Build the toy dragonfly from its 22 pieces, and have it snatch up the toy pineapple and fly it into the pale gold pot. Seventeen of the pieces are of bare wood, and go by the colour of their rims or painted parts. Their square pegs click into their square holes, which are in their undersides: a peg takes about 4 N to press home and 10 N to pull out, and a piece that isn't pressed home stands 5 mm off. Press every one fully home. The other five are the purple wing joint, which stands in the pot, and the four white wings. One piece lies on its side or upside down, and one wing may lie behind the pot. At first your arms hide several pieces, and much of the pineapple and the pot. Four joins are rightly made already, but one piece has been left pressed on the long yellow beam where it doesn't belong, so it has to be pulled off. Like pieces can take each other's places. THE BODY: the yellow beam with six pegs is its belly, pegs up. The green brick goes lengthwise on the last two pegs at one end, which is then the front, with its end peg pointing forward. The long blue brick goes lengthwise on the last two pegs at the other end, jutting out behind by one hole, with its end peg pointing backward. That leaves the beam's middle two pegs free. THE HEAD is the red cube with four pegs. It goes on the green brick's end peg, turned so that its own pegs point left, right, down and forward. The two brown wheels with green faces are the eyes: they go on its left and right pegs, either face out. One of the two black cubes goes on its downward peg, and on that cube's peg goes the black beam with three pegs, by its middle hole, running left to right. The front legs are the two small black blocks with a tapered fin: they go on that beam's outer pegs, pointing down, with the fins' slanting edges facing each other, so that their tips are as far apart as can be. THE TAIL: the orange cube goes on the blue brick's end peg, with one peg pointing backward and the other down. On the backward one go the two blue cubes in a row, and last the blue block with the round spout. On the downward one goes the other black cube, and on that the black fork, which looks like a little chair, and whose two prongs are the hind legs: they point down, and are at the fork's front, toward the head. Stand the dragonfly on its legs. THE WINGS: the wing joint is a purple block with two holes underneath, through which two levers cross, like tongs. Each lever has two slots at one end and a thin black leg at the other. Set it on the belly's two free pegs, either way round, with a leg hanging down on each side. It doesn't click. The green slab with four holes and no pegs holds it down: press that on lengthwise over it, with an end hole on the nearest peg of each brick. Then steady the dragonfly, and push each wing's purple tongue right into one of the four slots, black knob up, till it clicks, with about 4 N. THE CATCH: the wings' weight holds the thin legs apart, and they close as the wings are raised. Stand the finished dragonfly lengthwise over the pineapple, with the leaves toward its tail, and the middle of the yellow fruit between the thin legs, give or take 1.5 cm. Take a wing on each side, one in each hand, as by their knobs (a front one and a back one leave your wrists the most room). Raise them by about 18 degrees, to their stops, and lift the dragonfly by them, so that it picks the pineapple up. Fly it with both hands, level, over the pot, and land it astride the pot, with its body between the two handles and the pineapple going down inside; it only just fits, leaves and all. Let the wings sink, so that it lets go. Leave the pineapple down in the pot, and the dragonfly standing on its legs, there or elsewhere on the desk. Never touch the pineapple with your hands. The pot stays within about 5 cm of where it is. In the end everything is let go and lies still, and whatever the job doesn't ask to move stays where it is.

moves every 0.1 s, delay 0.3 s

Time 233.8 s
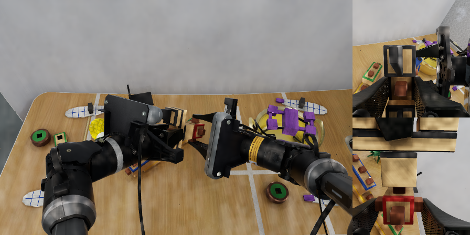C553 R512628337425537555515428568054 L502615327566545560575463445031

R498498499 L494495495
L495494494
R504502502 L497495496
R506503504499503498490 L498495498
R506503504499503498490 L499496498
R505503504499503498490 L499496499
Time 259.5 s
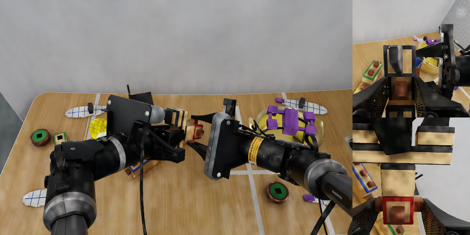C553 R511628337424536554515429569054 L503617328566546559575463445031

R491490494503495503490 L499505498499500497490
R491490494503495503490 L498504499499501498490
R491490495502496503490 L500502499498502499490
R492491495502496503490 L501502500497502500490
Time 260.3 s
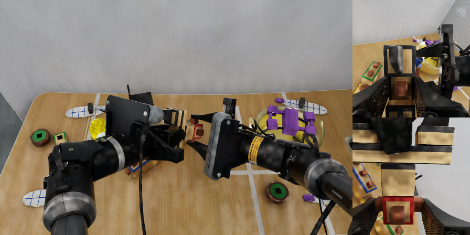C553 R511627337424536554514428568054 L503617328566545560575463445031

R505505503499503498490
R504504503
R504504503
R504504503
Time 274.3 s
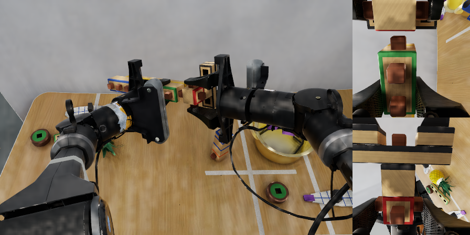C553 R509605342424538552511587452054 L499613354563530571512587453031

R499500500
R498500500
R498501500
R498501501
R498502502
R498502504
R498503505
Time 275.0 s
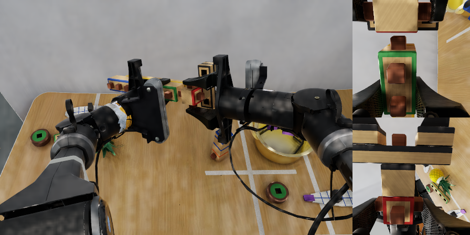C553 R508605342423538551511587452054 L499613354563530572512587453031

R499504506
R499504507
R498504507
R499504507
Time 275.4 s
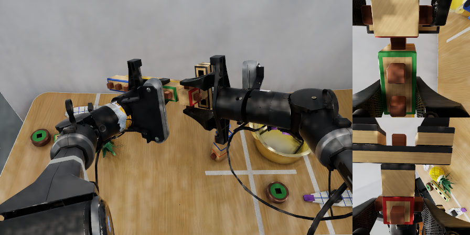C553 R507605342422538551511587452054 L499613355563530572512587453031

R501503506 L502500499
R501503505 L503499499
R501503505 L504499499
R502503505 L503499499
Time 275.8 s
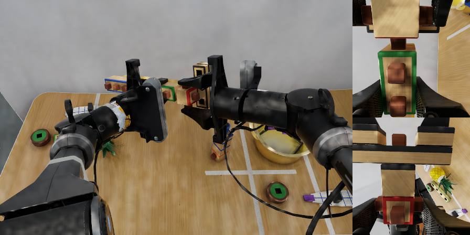C553 R506606342422538551511587452054 L497614355561531573512587453031

R502503505 L503499499
R501503504 L503499499
R501502503 L503499499
R501502502 L504499498
R500501502 L504499498
L503499498
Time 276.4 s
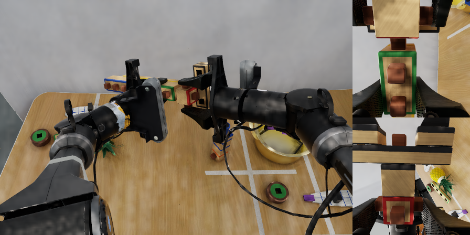C553 R506606343423538551511587453054 L497614355561531573512587453031

L503499498
L504499498
L504499498
R503498498 L503499498
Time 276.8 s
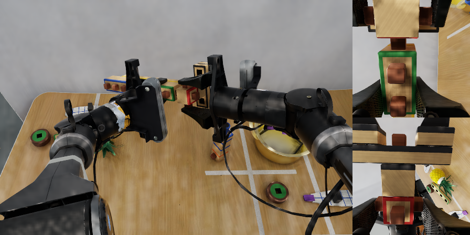C553 R506606343423538551511587452054 L497614355561531573512587453031

R507496496 L503499499
R508496495 L503499499
R507496494 L498501501
R506497495 L494502502
R505497496 L494503503499497501490
R504498496 L494502503499497501490
R504498496 L494502503499497501490
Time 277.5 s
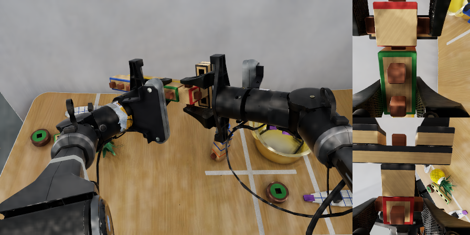C553 R507606343423538552511587452054 L500613354564529571512587453031

R504497496 L494502502
R504497496 L495502502
R503498497 L495502502
R502498497 L496501502
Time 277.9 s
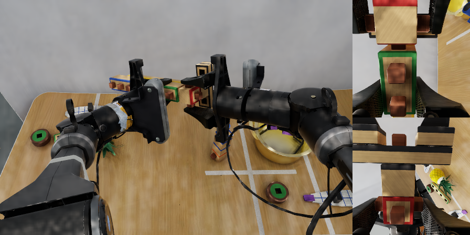C553 R508606343423538551511587452054 L500613354564529571512587453031

R501499498 L496501502
L497501502
L497501501
R498498499 L498501501
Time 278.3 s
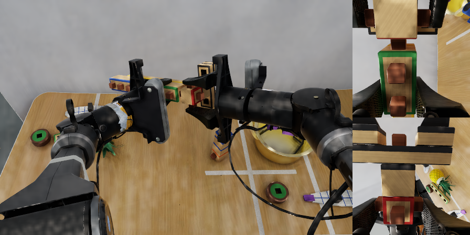C553 R509605342424538552511587452054 L500613354564530571512587453031

R498498499
R498499499
R498499499
hold
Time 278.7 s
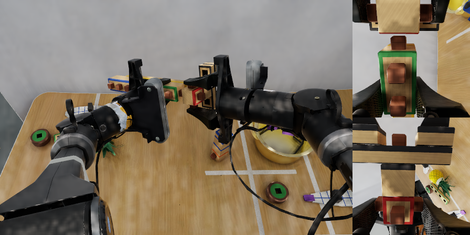C553 R509605342424539552511587452054 L499613354563530571512587452031

hold
R499499500
R499498500
hold
R500498501
R500498501
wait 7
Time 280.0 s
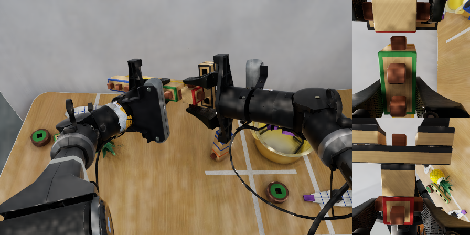C553 R509605342423538552511587452054 L499613355563530572512587452031

hold
R500502500
R500502500
R501502500
R501502500
R500502500
R500502500
R500502500
R500502500
R500502500
R500502500
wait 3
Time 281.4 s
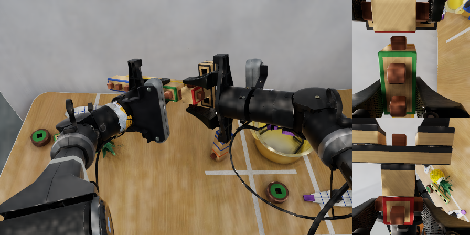C553 R509605342423538552512587453054 L499613355563530572512587452031

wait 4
R500500501
R500500502
R499501502
R498501503
R497501503
R497501504
R497501505
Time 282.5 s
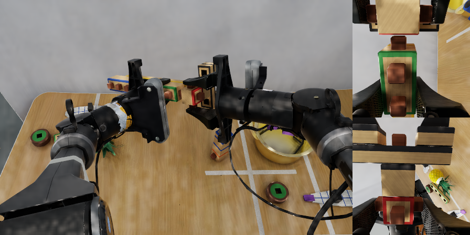C553 R509606342423538551511587452054 L499613355563530572512587453031

R497502505
R498501504
R499500503 L503499499
R500500503 L503499499
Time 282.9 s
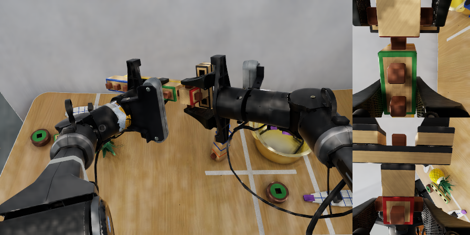C553 R508606343423538551511587452054 L498613355562531572512587453031

R500500503 L503499499
R500500503 L503499499
R500500503 L503499499
R500500502 L503499499
L503499498
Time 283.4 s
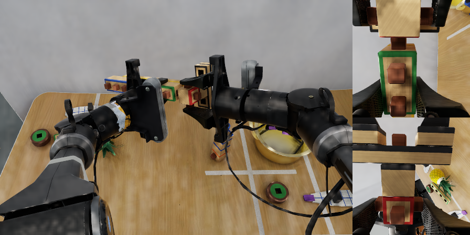C553 R507606343423538551511587452054 L497614355561531573512587452031

L503499498
L503499498
L503499498
L503499498
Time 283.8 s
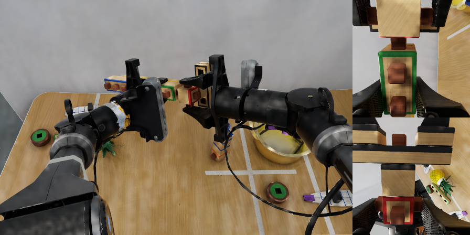C553 R507606343423538551511587452054 L497613355561531573513587452031

L503499498
R503498498 L503499498
R507497496 L503499498
R508496496 L503499499
R508495495 L502500499
R506496496
R505497497
R503498497 L498502501
R503498497 L497502501
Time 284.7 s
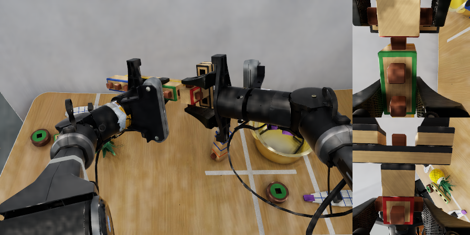C553 R508606343423538551511587452054 L499613355563530572513587453031

R502498497 L498502501
R502497497 L498502501
R502498497 L497502501
R501498497 L497502501
R500498497 L496502501
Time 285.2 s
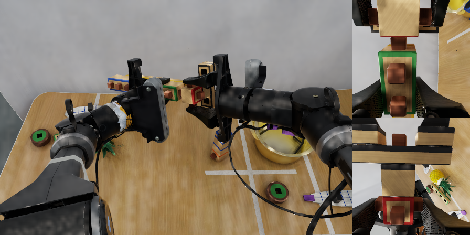C553 R509606343423538552511587452054 L499613355563530571512587453031

R500499497 L496502502
R500500498 L496502502
L496502502
L496502502
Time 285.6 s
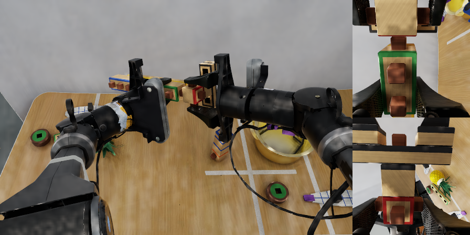C553 R509605343424538552511587452054 L500613354564529571512587453031

L496501501
L497501501
hold
hold
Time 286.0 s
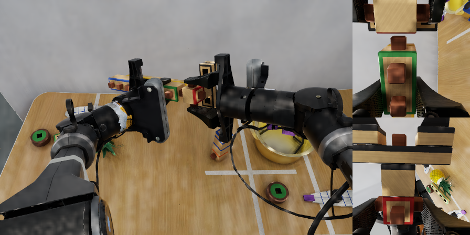C553 R509605342423538552511587452054 L499613354564530571512587453031

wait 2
R499500500
hold
R498500500
R498501501
R497501502
R496501503
R496502504
R496503505
R497504507
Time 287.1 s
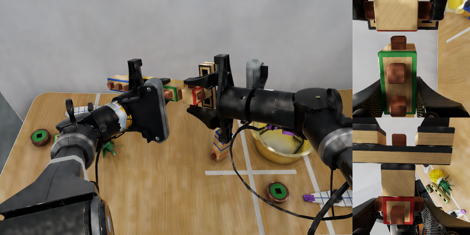C553 R509605342423538551511587452054 L499613355563530572512587453031

R496504508
R498504507
R499503506
R500503506 L502499499
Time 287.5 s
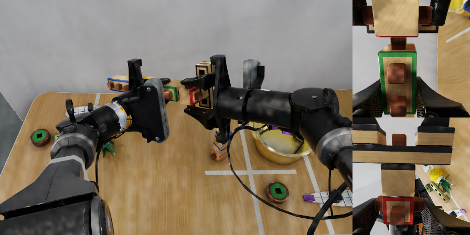C553 R507605342423538551512587453054 L499613355563530572512587453031

R500503506
R500503506
R500502506
R500502505
R499501503 L502499500
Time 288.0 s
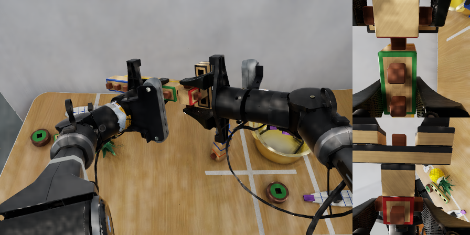C553 R507606343423538551512587453054 L498613355562531572512587452031

L502498500
L501498500
hold
hold
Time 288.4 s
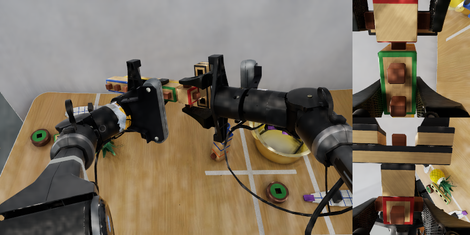C553 R507606343423538551511587452054 L498614355562531572512587452031

R499501501 L502498499501501500490
R497503501501499500490 L505497498501502499490
R495504501 L507495497501503499490
R495505502500498500490 L510493495502505498490
R496505501498499499490 L511493494502505498490
R496504500497499498490 L512492494503506499490
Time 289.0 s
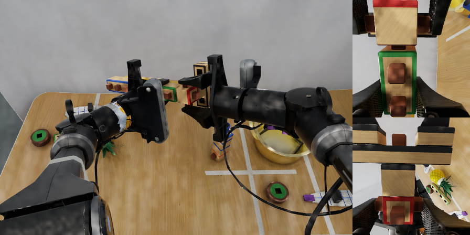C553 R506606344423538551512588453054 L498614355562531572513587452031

R498504500497499500490 L512492494503506499490
R499504500498498501490 L511493494502505498490
R499504499500499502490 L511493494502505498490
R499504499 L512493494502506498490
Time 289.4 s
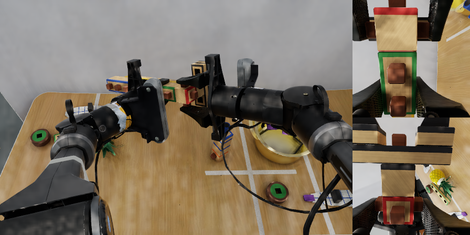C553 R506607344423539551513587453054 L498614355562531572513587452031

R499504499500501501490 L511493494502506498490
R498504499500502500490 L511493494502505498490
R499504499499502499490 L511494494501505497490
R499503499498501498490 L511494494501505497490
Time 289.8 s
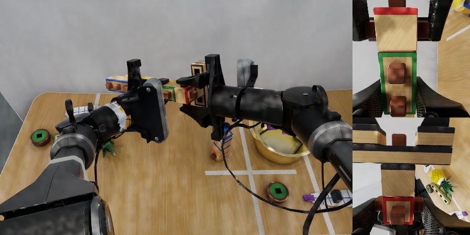C553 R505607344422538550512588453054 L498613355562531572512587453031

R499504499 L510494494501505497490
R499504499498499500490 L510494495501504498490
R500502500499500501490 L503500499500501499490
R501500500500500500490 L495505503498497500490
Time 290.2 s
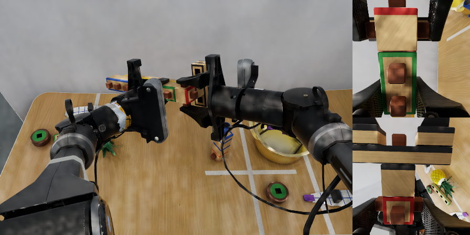C553 R505607344423538551512588453054 L498613355562530572512587453031

L496505503
L496504502
L496504502
L497504502
L497504502
L496504502
L497504502
L497504502
L497504502
L497504502
L497503502
L497503502
L497503501
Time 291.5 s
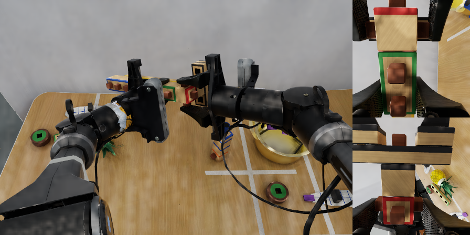C553 R506607344423538551512588453054 L498613355562530572512587453031

L497502501
L497502501
L497502501
L498502501
L498502501
L498502501
L498502501
L498501501
L498501501
L498501501
L498501501
hold
L499500501
L500499501
R499500500500500500520
R499500500500500500520
R499500499500500500513
L501497500
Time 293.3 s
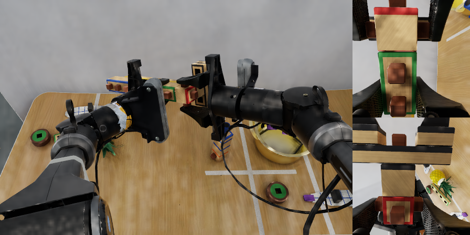C553 R506607344423538551512587453057 L498614355562531572513587452031

L502496499
L502497499
L502497500
R502498497 L502497500
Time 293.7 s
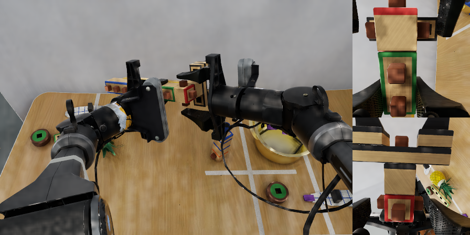C553 R506607345424538552512588453072 L498614355561532573514586451031

R505497496 L501497499
R511494492 L501497499
R516492487 L501498500
R521499482498497497500 L499497501502500500490
R524508479497496493500 L497496501502498500490
R526528477495494484509 L496495502501497499490
R528544476493492478509 L494495503501496499490
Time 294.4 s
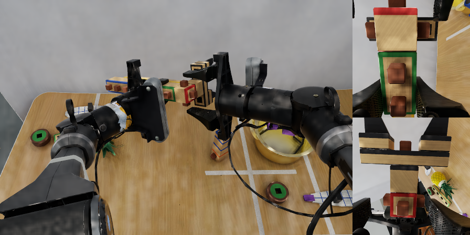C553 R510605343424538553511588454072 L498614355562531572513587452031

R534561474491489470505 L495496503501496499490
R540570473490487465500 L495496502501496499490
R547573470489483462500 L496497502500497500490
R553572469489482462500 L496498501
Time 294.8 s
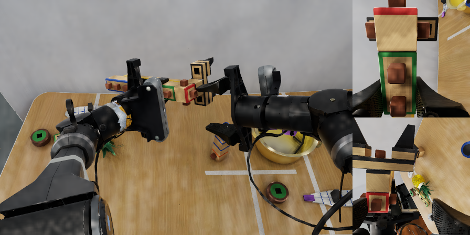C553 R519613337429553547529582451081 L498613355561530573513587453031

R561565468489480462500 L497499501
R565559467488479462500 L497499500
R569550469488477463500 L498499500
R571543469488476464500
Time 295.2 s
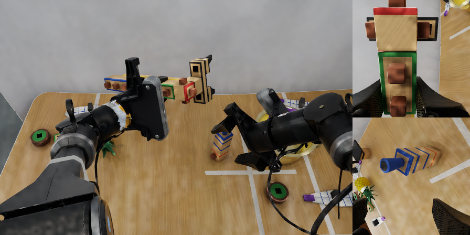C553 R533634328450582528567557453082 L497613356560530574514587453031

R562531475490479470500
R553522480491481475500
R536514487494487483500
R523509491496492490500
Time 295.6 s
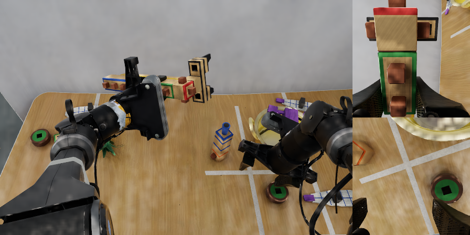C553 R553649318481598508593520468082 L497612356559530575514587454031

R513506494497496495500
R507504496498498497500
R504504497
R503504497
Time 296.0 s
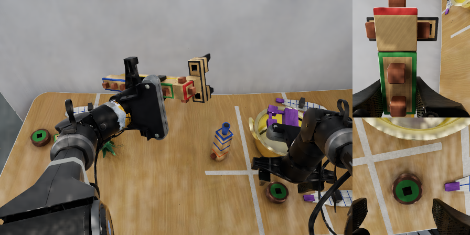C553 R564653314498600501598502481082 L497612356559530575515587453031

R503504497
R503504498
R502503498
R501502499
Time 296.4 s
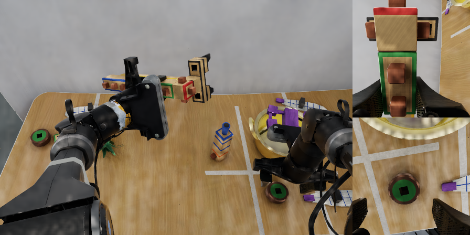C553 R565653314499600501598501482082 L497612356559530575515587453031

hold
hold
hold
hold
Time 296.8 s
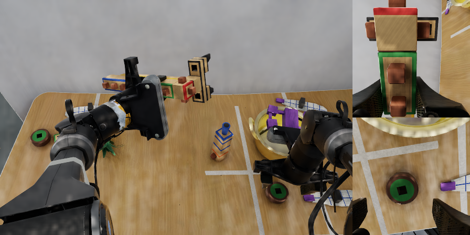C553 R565654313500600500599500483082 L497612356559530575515587453031

R500505500500501500494
R500511500500502500494
R500519500
R500523501
R500523502
R500521502
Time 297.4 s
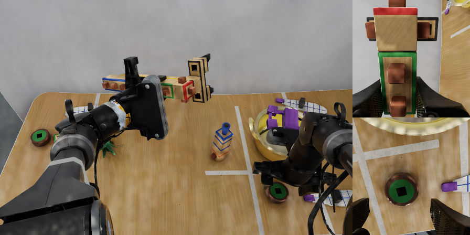C553 R565656313500600499598500482076 L497612356559530575515587453031

R500515502
R501511501
R500506501
R500503500
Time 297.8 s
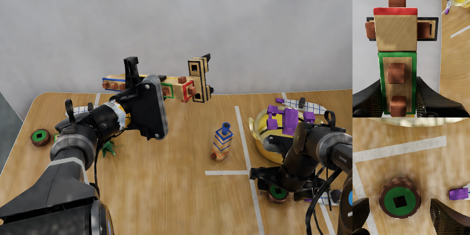C553 R565664313500600499598500481076 L497612356559530575515587453031

hold
hold
hold
hold
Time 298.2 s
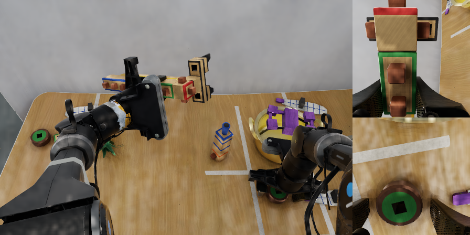C553 R565666313500600499598500481076 L497612356559530575515587453031

R500500500500500501463
R500500500500500501463
R500500500500500500477
R500500500500500500488
R500500501500500500488
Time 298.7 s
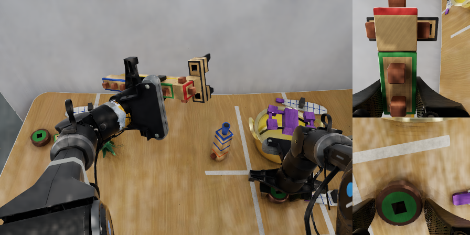C553 R565666313500600499598500481056 L497612356559530575515587453031

R500500501500500500488
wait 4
R500497500 L498497503502497500490
R500494499 L496493505503495501490
R500488500 L489484509505488501490
R500482501 L484477512507482502490
R500470503503500500490 L477473510506476501490
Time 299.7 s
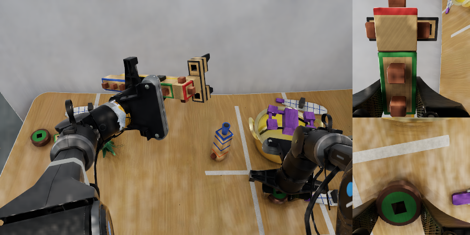C553 R565666313500600499598500481051 L496612356558530576515588454031

R499462505506499499490 L471472507505473499490
R502456512513500496490 L469477499501472497490
R505454518518502494490 L470483492498474495490
R508457528527507492490 L475493484493476493490
